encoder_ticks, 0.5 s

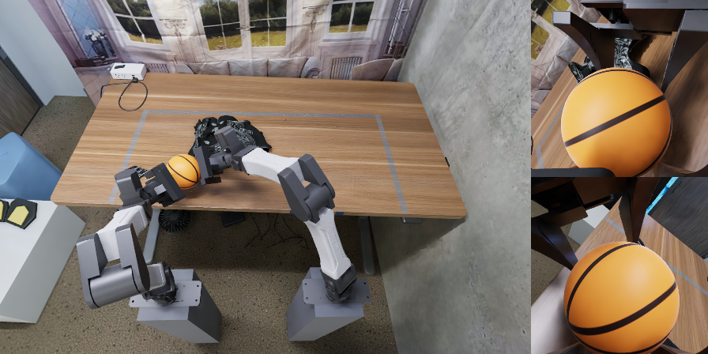R joints 40 125 92 -6 -40 -63, 390 179 74, 4 87 -49, 83 24 50, 72. L joints 19 73 26 13 42 68, 342 276 78, 80 -44 -41, -60 -50 -63, 73. Camera -187 -11 887, 56 -3 -83, -2 -100 3
2504,3471,3094,1978,1591,1328,72,2260,2875,2341,2200,2529,2818,73

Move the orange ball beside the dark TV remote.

2566,3666,3450,1831,1537,1297,73,2414,2920,2397,2170,2631,2898,74
